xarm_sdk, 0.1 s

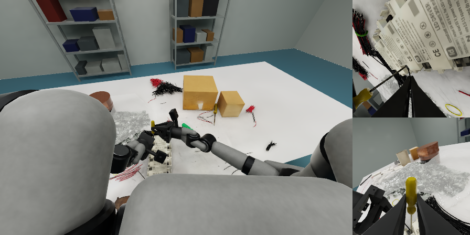R 429 167 109, 22 97 -2, 91 -21 -36, 17. L 377 193 42, 56 -9 -82, -71 45 -54, 2. Base. Camera 61 58 573, 69 1 -73, 2 -100 1
right.set_servo_cartesian([428.9, 166.6, 108.6, -92.5, -68.8, -10.7])
right.set_gripper_position(159)
left.set_servo_cartesian([377.1, 192.7, 41.7, -146.7, 10.8, -115.1])
left.set_gripper_position(15)
base.move(0.0, 0.0, 0.0)

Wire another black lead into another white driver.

right.set_servo_cartesian([427.8, 167.5, 106.8, -94.5, -68.5, -8.9])
right.set_gripper_position(0)
left.set_servo_cartesian([381.3, 194.8, 39.5, -146.7, 10.9, -115.1])
left.set_gripper_position(0)
